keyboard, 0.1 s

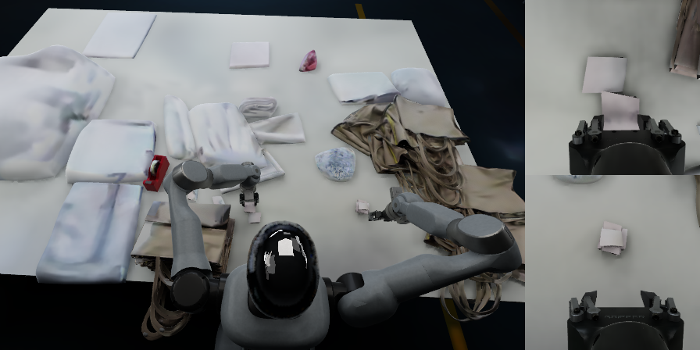R 543 1201 549, 2 97 25, 100 -1 -3, 68. L -45 1327 680, 0 100 1, -100 0 -7, 50. Camera 1343, 1 84 55, 100 -2 0

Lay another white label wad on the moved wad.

L> x4
